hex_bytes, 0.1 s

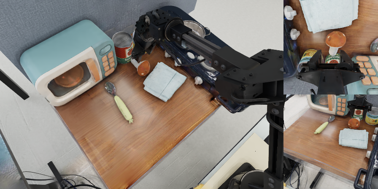R 6 474 385, -15 97 18, -71 2 -70, 44. Camera 545, 1 89 46, 100 -1 0

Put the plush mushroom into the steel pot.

7F97FD80080080080032D
